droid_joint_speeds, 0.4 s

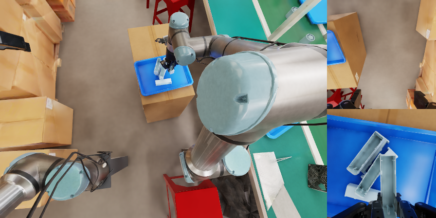R joints 93 -70 112 -129 -89 165, 516 -138 39, -5 0 -100, 32 -95 -2, 23. L joints 71 -127 112 -104 -82 -15, 375 359 424, 48 -1 -87, 3 100 1, 88. Camera 68 -3 764, 27 -9 -96, -11 -99 6

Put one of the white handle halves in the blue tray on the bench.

[0.00, 0.00, 0.00, 0.01, 0.00, 0.00, 1.00, 0.00, 0.00, 0.00, 0.00, 0.00, 0.00, 0.00]
